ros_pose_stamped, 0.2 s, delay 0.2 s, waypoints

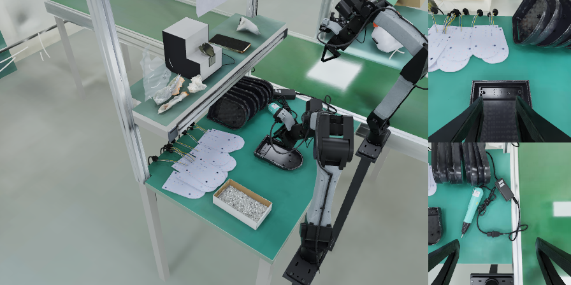R 281 -352 302, 46 3 -89, 1 -100 -2, 98. L 309 -8 100, 78 6 -62, 7 -100 -1, 41. Camera -85 952 1059, 41 -59 -70, -82 -58 0
right_pose: {position: {x: 0.2808, y: -0.3516, z: 0.3023}, orientation: {x: -0.971, y: -0.003, z: -0.237, w: 0.012}}
right_gripper: {position: 0.0982}
left_pose: {position: {x: 0.3090, y: -0.0077, z: 0.0995}, orientation: {x: -0.899, y: -0.032, z: -0.437, w: 0.019}}
left_gripper: {position: 0.0406}

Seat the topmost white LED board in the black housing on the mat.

right_pose: {position: {x: 0.2808, y: -0.3515, z: 0.3024}, orientation: {x: -0.971, y: -0.004, z: -0.237, w: 0.013}}
left_pose: {position: {x: 0.3333, y: 0.0270, z: 0.1089}, orientation: {x: -0.911, y: -0.003, z: -0.412, w: -0.009}}
left_gripper: {position: 0.0576}
